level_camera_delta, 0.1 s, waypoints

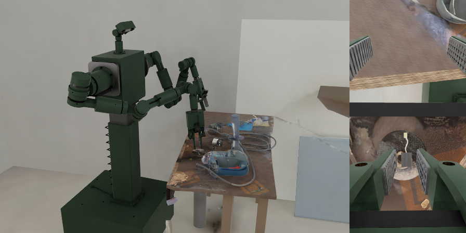R 131 813 1730, 10 99 2, -97 10 -21, 25. L 214 739 2173, 30 95 -11, -30 -2 -95, 85. Camera 857, 0 34 94, 100 0 0

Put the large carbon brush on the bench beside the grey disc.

R502480500501500500502
